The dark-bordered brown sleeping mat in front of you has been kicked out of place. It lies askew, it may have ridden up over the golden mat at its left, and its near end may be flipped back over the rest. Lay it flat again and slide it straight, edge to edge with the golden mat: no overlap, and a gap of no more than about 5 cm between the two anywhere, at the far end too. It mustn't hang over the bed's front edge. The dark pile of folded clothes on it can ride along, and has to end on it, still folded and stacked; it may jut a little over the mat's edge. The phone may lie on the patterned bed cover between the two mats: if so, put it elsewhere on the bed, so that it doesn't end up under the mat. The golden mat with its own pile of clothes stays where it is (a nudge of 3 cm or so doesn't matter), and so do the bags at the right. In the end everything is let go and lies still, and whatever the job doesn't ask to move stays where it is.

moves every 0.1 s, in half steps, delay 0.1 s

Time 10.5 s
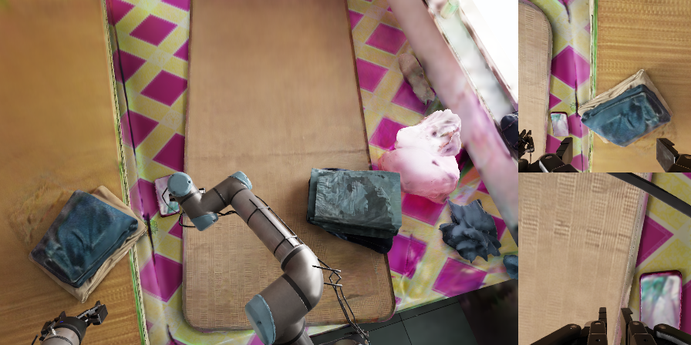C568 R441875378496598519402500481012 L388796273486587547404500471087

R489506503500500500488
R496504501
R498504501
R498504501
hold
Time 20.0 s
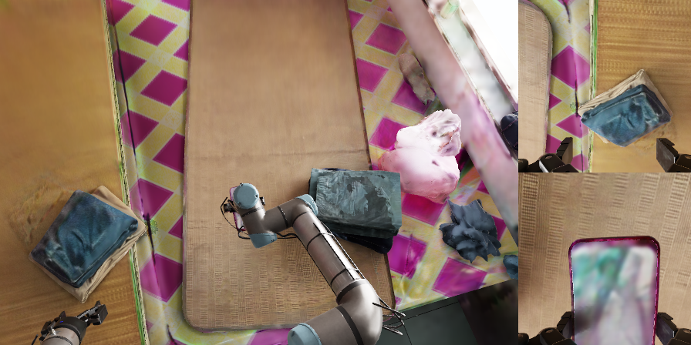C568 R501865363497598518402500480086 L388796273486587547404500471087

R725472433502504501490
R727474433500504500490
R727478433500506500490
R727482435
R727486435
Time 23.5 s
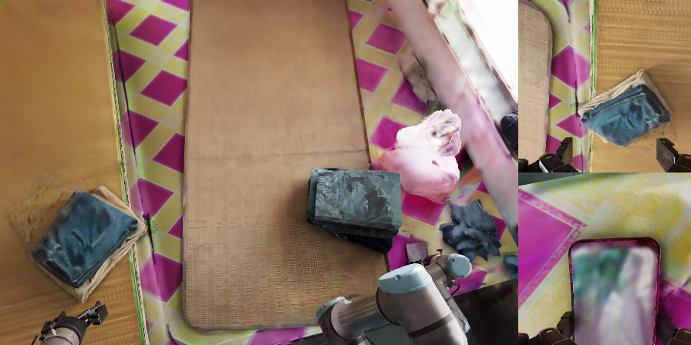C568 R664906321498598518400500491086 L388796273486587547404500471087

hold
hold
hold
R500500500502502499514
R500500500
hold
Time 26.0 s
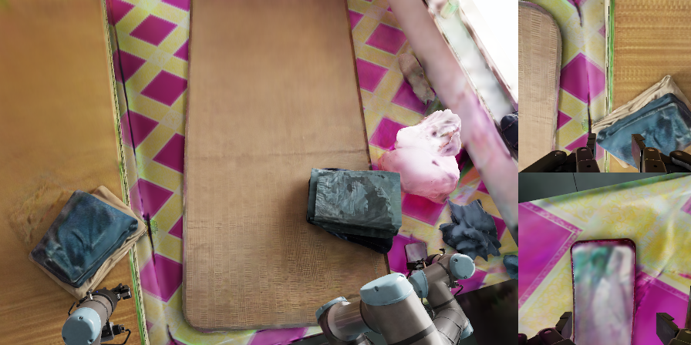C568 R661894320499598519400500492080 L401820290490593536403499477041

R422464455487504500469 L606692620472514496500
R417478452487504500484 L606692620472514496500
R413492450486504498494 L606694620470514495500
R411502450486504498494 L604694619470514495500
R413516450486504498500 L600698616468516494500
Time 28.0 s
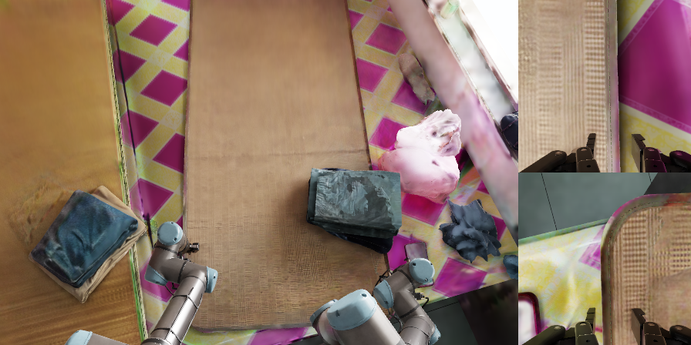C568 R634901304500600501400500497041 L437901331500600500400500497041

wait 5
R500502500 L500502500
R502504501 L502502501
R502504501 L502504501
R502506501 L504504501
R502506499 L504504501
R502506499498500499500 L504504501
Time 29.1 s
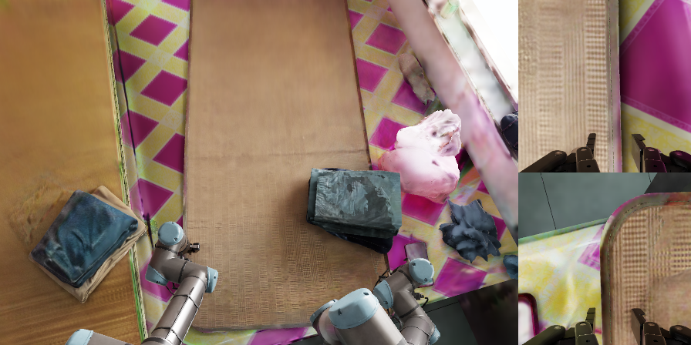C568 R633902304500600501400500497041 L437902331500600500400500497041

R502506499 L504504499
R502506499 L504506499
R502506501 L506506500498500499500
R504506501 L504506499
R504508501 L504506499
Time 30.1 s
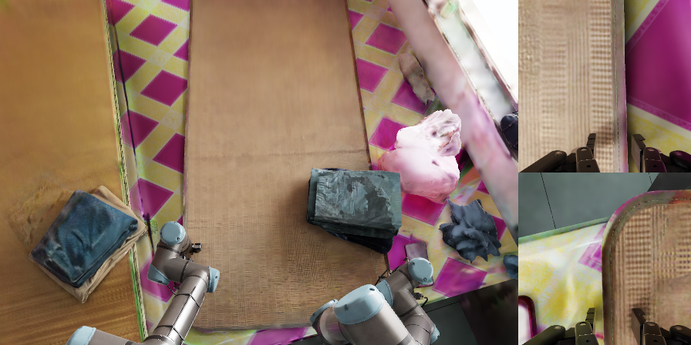C568 R634904303500600500400500496041 L439904331500600499400500497041

R502506501 L502506501
R504506501 L500506500
R502508501 L500508500
R502508501 L500508500
R500500500 L500500500
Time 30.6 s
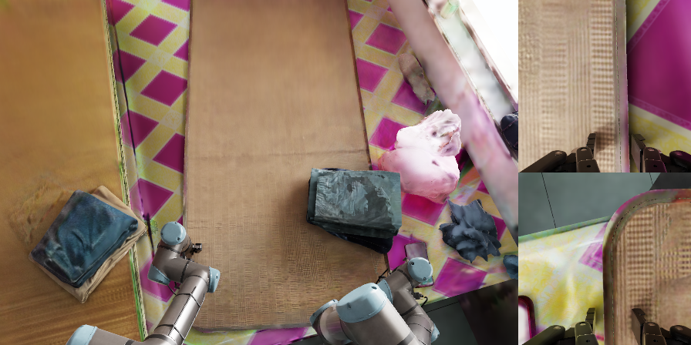C568 R634905304501600499400501496042 L439905331500600500400500497041

L500500500
R500498500 L501498498
R500496500
R498494499
R498492499 L498496499
R500494500 L498494499
R501494502 L498494499
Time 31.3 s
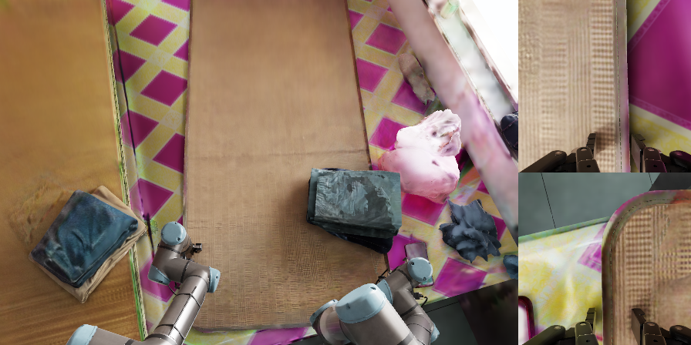C568 R634905303500600499400500496041 L439905331500600499400500497041

R501496502 L498494499
R501496502 L498494499
R502496501 L498496501
L498496501
hold
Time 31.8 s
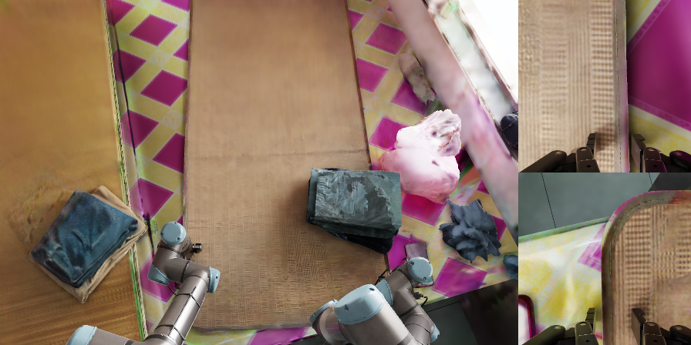C568 R634904304500600499400500496041 L439904331500600499400500497041

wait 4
L500504500
L500506500
L500506500
L500506500
L501508498
L501510498
L501510498
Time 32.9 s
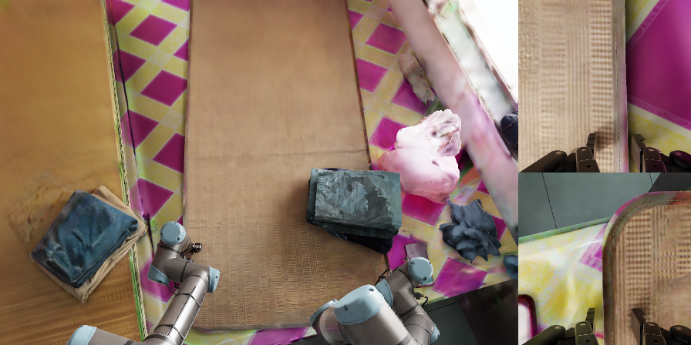C568 R634904303501600499400501496041 L439905331500600500400500497041

L501508498
L500500500
hold
L500498500
L499496498
L499494498
L499494498
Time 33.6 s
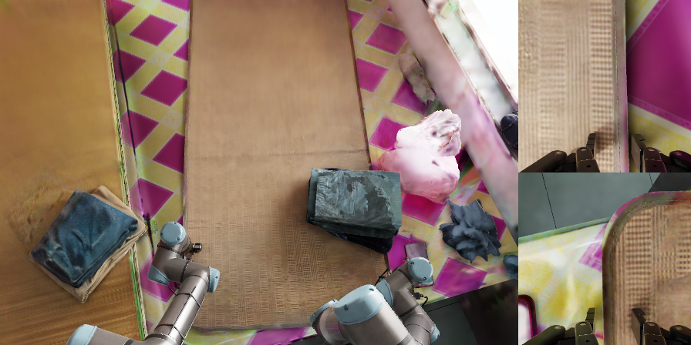C568 R634904303501600499400501496041 L439905331500600500400500497041

R500500500500500500460 L498492499500500500460
R500500500500500500460 L500492500500500500460
R500498500500500500460 L500490500500500500460
L500490500
R500498500500500500473 L500492500500500500471
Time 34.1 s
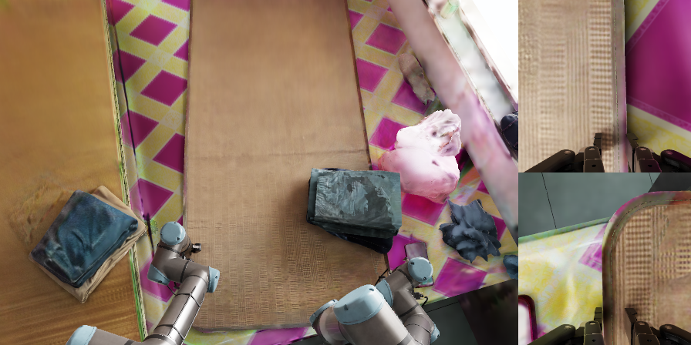C568 R634904303501600499400501496019 L438904331500600499400500497021

R499498502500500500488 L499494502500500500486
R499500502500500500490 L504494501501500498490
R499500502500500500490 L504496501501500498490
R499500502500500500490 L504496501501500498490
L504496501
L504496501
L504496501
R497500503 L501496498
R494500505 L497494495
R487498509502498501490 L489494488502498501490
R479498513502496501490 L481492482500496500490
R470496516502494501490 L469492472500494500490
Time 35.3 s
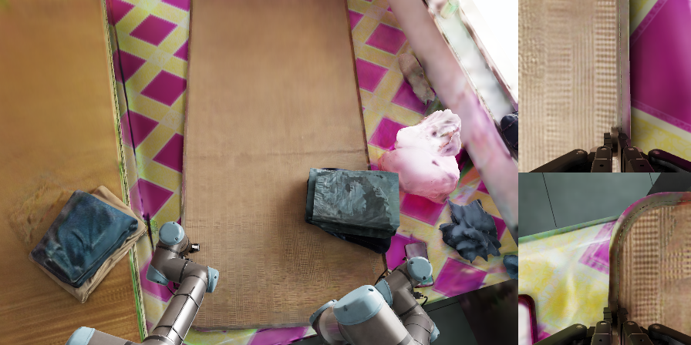C568 R633904304501600499400501496009 L437903331500600500400500496009

R463496520502492501490 L462492466500492500490
R458496523500492500490 L457492462500492500490
R455496524499490502490 L454490459500492500490
R455496524499490502490 L452490458500492500490
R455496524499490502490 L455490457500490500490
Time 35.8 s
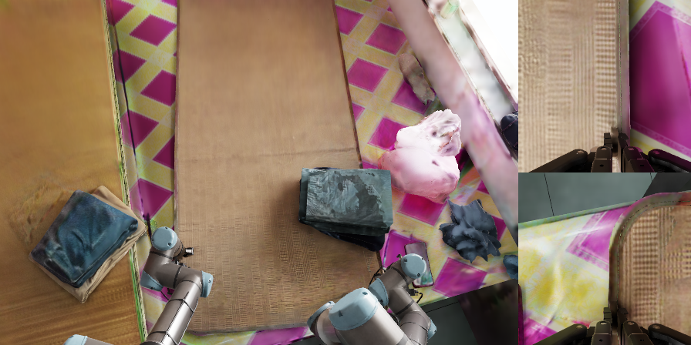C568 R628903307501600499400501491009 L431902326500600500400500492009

R454494526502490501490 L455490457500490500490
R454494526502490501490 L455490457500490500490
R453494525502490501490 L455492457500490500490
R453496525502490501490 L455494457498490499490
R451498525502492501490 L455496457498492499490
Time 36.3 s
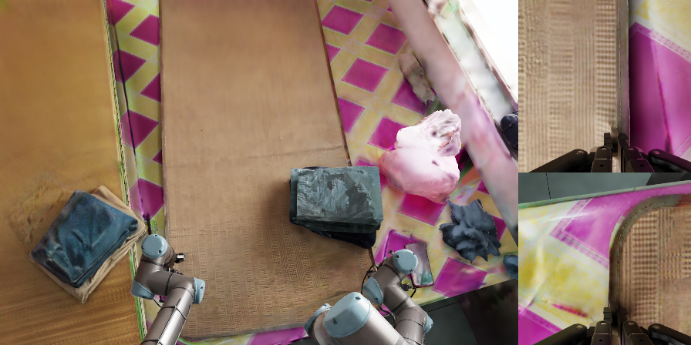C568 R622903310501600499401501487009 L425901320500600500401500488009

R450498527500492500490 L455498457498492499490
R450498527500492500490 L455498457500492500490
R452498527500490500490 L457498456501492498490
R451500525499490502490 L457498456501490498490
R451500525501490502490 L457498456500490500490
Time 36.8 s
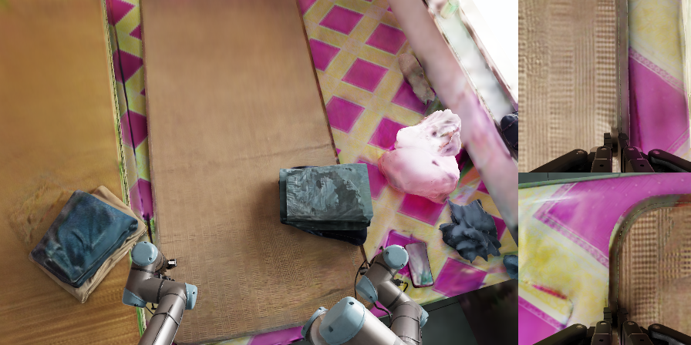C568 R615902313502600499402501482009 L417901313500600500401500483009

R453500523501492502490 L460500459500492500490
R456500522501492502490 L464500462500492500490
R463500520501494502490 L470500468500494500490
R468500517 L475500473
R475500513500496500490 L483498480
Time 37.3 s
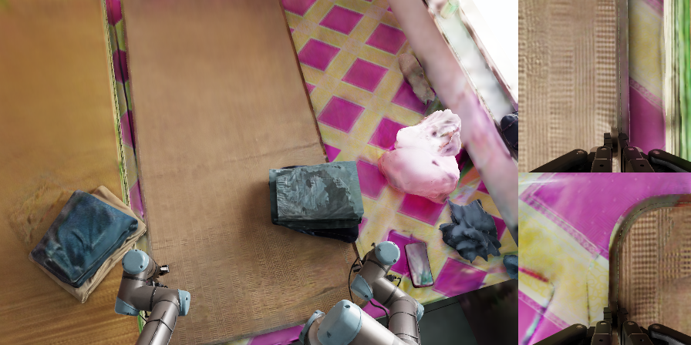C568 R609902316501600499402501478009 L411901308500600500402500479009

R480500511 L488498486498496499490
R488500507 L493498489
R491500503 L498498493
R493500502 L500500494
R495500503 L501500496
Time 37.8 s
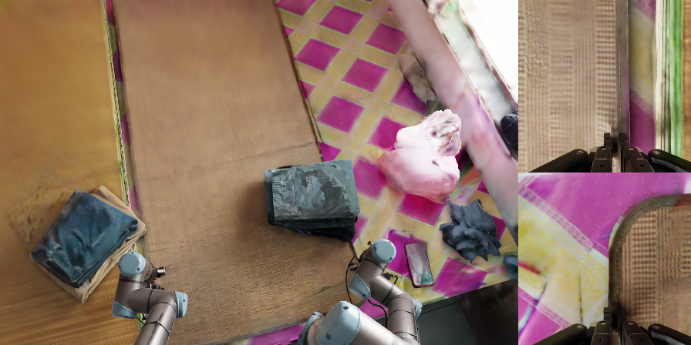C568 R607902317502600499403501477009 L409901306500600500403500477009

R497500503 L501500496
R497500503
L503500497
L503500497
R498500501501498502521 L503498497501500498521
R498500501501498502521 L503498497501500498521
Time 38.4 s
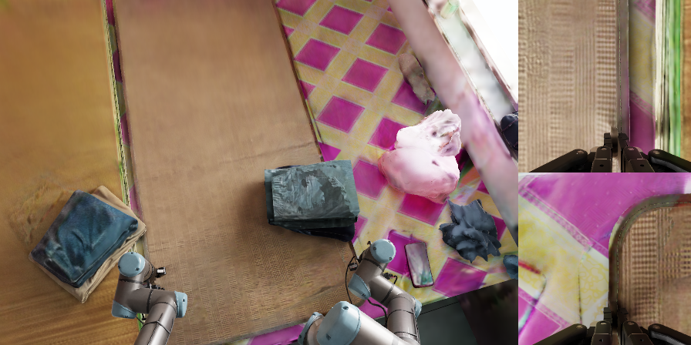C568 R607902317502600499403501477009 L409901306500600500403500477009

R498498501501498502521 L503498497501500498521
R498498501501500502521 L502496499501502498521
R500490500500500500512 L500490500500502500513
R500484500 L500484500
R500456500500500500522 L500454500500500500522
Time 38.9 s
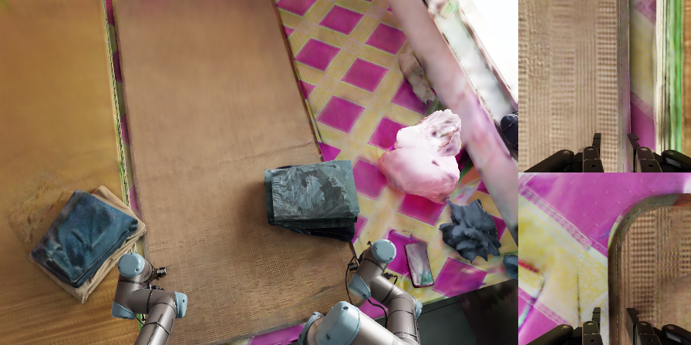C568 R606902317500600499403500476030 L409900306500600500403500478030

R501426502500500500522 L500428500500500500522
R501382502500500500540 L500382500500500500540
R501346502500500500540 L500346500500500500540
R501332502501500498540 L500334500500500500540
R500332500501500498535 L500332500500500500535
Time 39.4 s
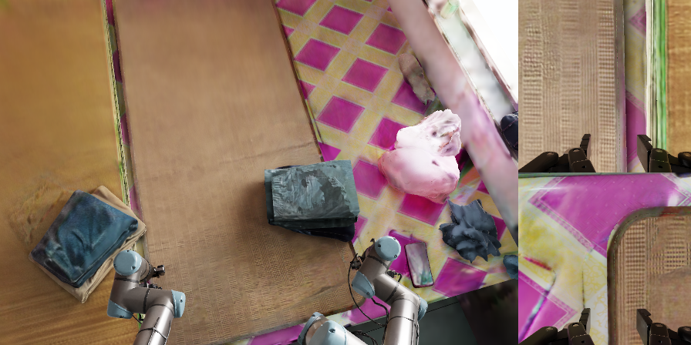C568 R606887318500600499403500476066 L409885306500600500403500478064

R500356500501500498522 L500358500500500500523
R500382500500500500517 L500384500500500500517
R500420500500500500505 L501422498500500500507
R500450500 L501452498
R500472500 L500474500
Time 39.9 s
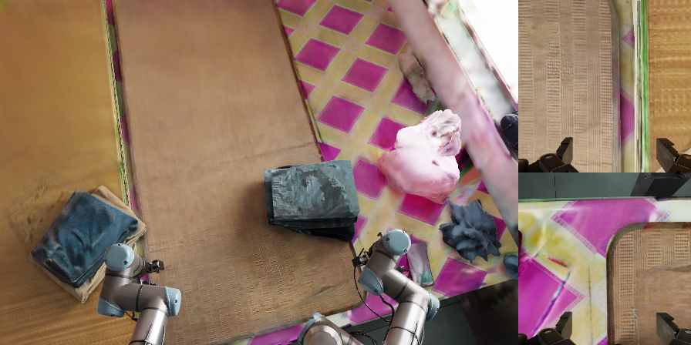C568 R606869317500600499403500476087 L410867306500600500402500478087

R502486501 L500486500
R501492502 L500492500
R501496502
hold
hold
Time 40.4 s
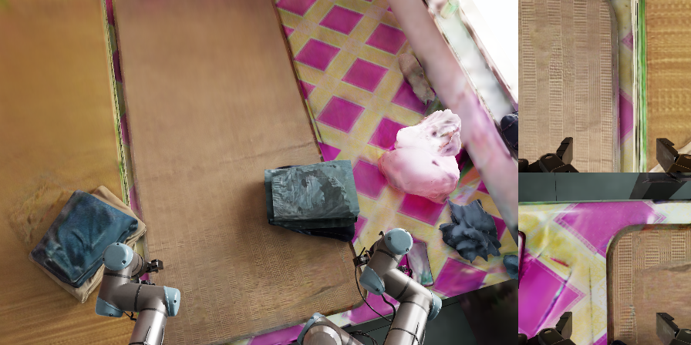C568 R606867318501600499403500476087 L410865306500600500402500478087

hold
hold
hold
hold
hold
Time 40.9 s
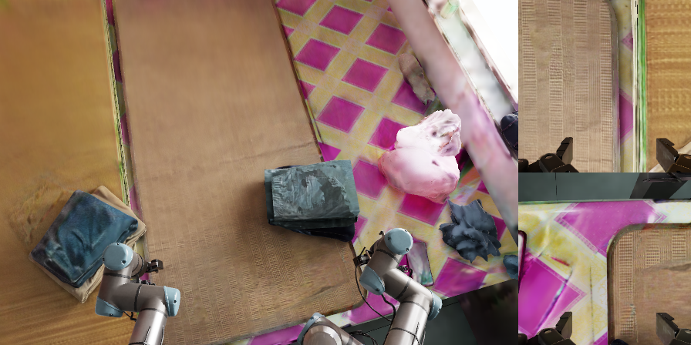C568 R606867318501600500403501476087 L410865306500600500402500478087

hold
hold
hold
hold
hold
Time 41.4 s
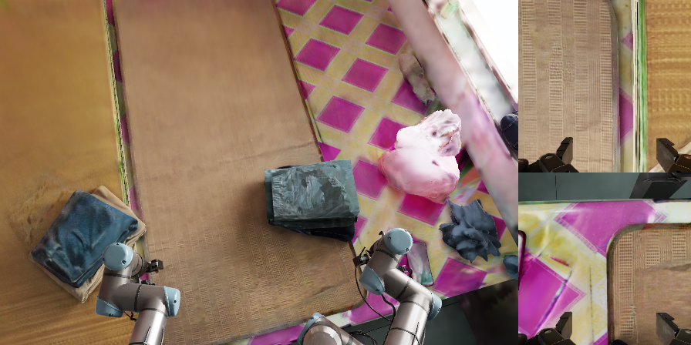C568 R606868318501600499403500476087 L410866306500600500403500478087

hold
hold
hold
hold
hold
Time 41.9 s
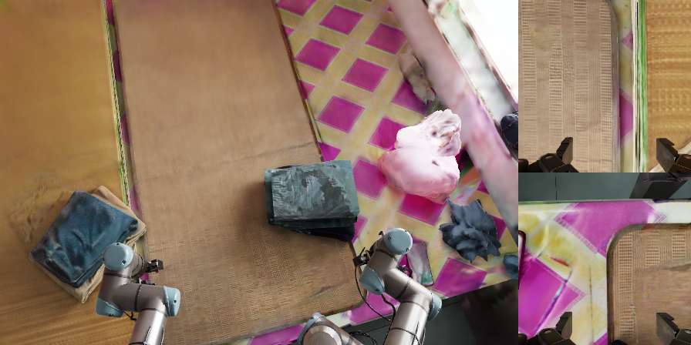C568 R606868318501600499403500476087 L410866306500600500403500478087

done
